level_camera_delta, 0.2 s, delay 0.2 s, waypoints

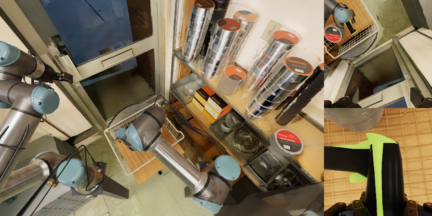R -245 1327 466, 9 99 4, 47 -1 -88, 56. L -479 584 526, -3 89 45, -100 -2 -3, 88. Camera 889, 0 84 54, 100 0 0

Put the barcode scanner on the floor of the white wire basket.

R500536501500501500461
